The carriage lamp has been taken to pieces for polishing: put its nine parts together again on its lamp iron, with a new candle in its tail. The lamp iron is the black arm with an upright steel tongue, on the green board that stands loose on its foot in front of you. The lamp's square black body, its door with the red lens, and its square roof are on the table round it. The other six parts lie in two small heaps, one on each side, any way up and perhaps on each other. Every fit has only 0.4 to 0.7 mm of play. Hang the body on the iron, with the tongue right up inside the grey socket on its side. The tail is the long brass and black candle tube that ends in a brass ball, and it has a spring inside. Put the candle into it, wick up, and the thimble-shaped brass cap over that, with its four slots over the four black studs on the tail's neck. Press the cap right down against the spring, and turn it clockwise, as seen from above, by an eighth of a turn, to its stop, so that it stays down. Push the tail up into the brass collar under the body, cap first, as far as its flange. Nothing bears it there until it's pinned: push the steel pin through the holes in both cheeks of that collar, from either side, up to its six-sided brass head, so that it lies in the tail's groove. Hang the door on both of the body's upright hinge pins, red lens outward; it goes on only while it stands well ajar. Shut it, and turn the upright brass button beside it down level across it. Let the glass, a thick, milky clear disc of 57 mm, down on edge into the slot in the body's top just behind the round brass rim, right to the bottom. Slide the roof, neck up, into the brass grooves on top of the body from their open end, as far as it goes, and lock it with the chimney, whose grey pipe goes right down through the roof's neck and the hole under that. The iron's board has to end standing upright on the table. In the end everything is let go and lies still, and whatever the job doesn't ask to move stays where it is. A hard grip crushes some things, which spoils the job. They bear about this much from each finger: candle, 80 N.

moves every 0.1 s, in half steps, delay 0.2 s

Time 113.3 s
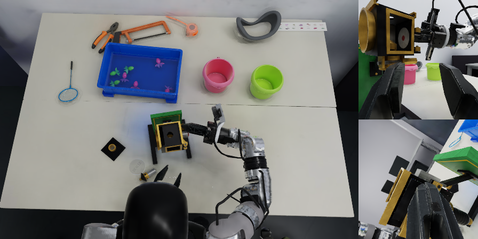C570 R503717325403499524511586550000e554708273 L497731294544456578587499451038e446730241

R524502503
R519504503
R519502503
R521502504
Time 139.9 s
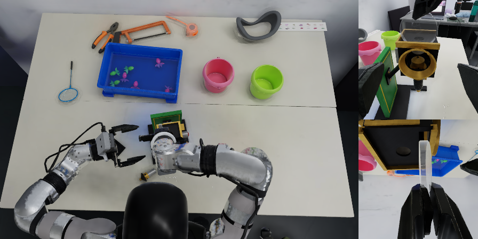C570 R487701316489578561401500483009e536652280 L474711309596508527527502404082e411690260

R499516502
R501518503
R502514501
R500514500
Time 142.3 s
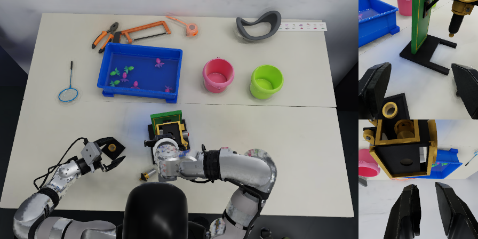C570 R488701311489580559401496487025e538651279 L452738313576533557561497421067e410693255

R501494498478520519500 L447572497487478518500
R499494497476520520500 L446574496487476518500
R499494497479516518500 L454562494488480516500e506526490
R499492497478518519500 L459554493489484514500
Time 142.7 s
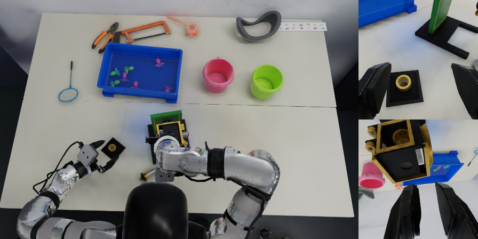C570 R489700310487585551401486499025e540652279 L444748314564542565572498430067e411697254

R499492497474522522500 L462544497493486512500
R498490496471526524500 L475530498495492508500
R498490496470528526500 L485518493496496507500
R499490497468528527500e516518505 L494510491
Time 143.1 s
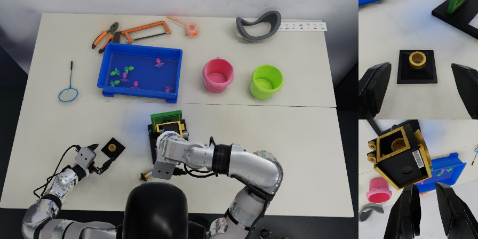C570 R489699310483590540404476513025e542653279 L437757314554549569579499438067e412701253

R499488497468528527500e516520505 L498508492
R496486495471526527500 L496508491
R496484495471526527500 L496508491
R496486495471526527500 L498508492
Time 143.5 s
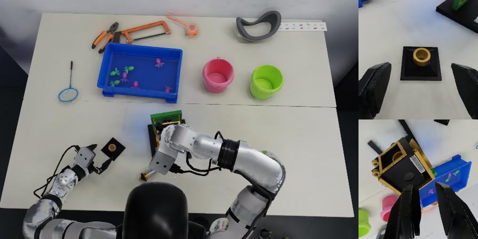C570 R490698310475593527412467534025e545656280 L437757314552550569580500440067e413701253

R496486495470526528500 L499506494
R496486495470526528500 L498504496
R496484495470526528500
R495484497471526527500
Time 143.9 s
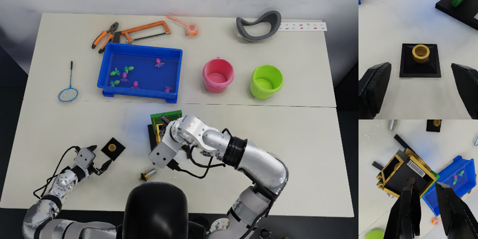C570 R490697310465592516424462553025e547658279 L436758313552551568579500439067e412701253

R495484497470526528500
R495484497470524528500
R496482495470524528500
R494482494470524528500
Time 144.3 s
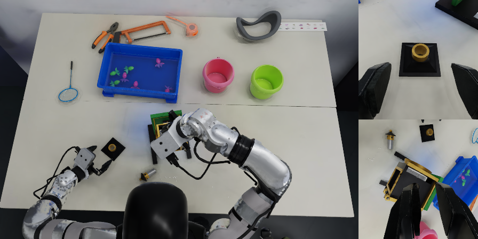C570 R491695310454589507440463571025e549660279 L436758313552551568579500439067e412701253

R494482494470526528500
R496484495470526528500
R498484496470526528500
R508494495470524528500
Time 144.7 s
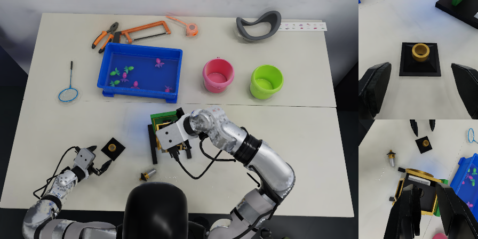C570 R491694310442581501458469585025e552662278 L436758313552551568579500439067e412701253

R515500495471524527500
R530516493471524527500
R541526491471522527500
R524516492483512520500
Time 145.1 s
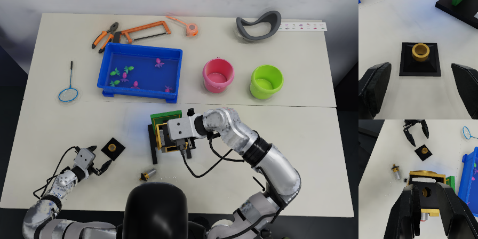C570 R495696310431572498478481596025e557665276 L436758313552551568579500439067e412701253

R520514491489506517500e521526482
R521516492490506515500
R527516495491508514500
R518504497495504511500
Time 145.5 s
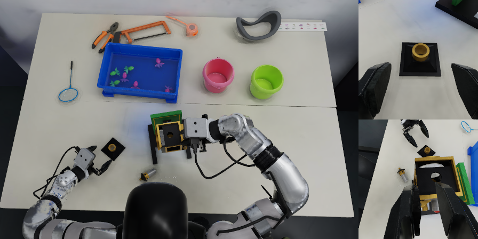C570 R502702309423564498491492599025e562670271 L436758313552551568579500439067e412701253

R514504497495502511500
R513504499495504511500
R511502498495504508500
R508500498496502507500
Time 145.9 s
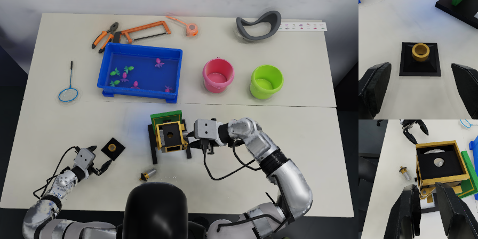C570 R507705309420561498495496600025e564673268 L436758313552551568579500439067e412701253

R508500498496502507500
R508502498496504510500
R508502498496504510500
R503496499497502508500
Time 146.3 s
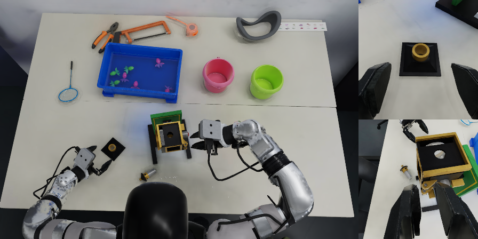C570 R509707309419559499497498600025e565673267 L436758313552551568579500439067e412701253

R497492501
R496492500
R496492500
R496492500
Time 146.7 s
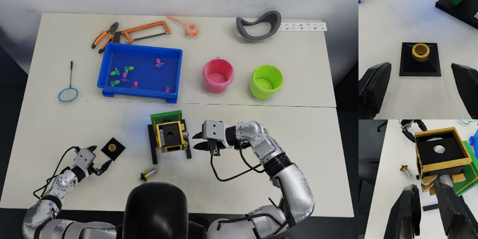C570 R510708309418558499499500600025e566674266 L436758313552551568579500439067e412701253

R494492498
R495492497
R497494498
R498496499
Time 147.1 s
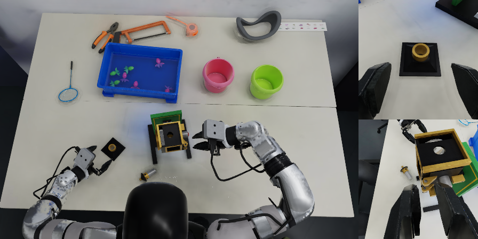C570 R510707309418557499499500600025e566674266 L436758313552551568579500439067e412701253

hold
hold
hold
L512512515501500498474
L523524531501500498474
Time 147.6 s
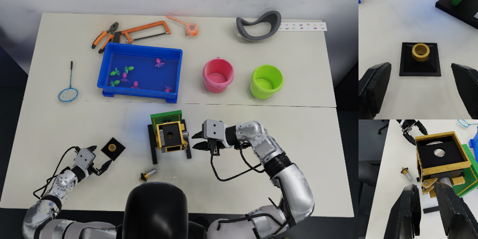C570 R510707309417556499499500600025e566674266 L436758313552551568579500439067e413702253

L527530536500502500486
L521532530
L515528521
L514522516
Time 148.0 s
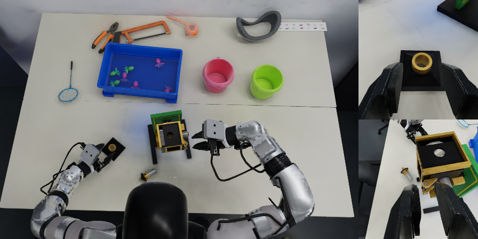C570 R510707309417556499499500600025e566674266 L440762318553549569579500439042e416706256

L508512510
L505506503
L506502502
L506502502
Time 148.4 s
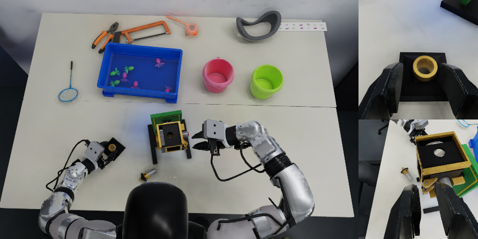C570 R510707309417556499499500600025e566674266 L441765321552551569579500439042e418709258

L507502500498500499460
L506502502498500499460
L504500500500500500473
L503500499500500500475
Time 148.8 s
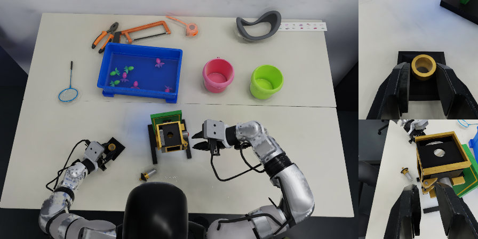C570 R510707309417556499499500600025e566674266 L442765321553551568579500439026e419709259

L503500499500500500475
L503500499500500500475
L500480500
L500460500
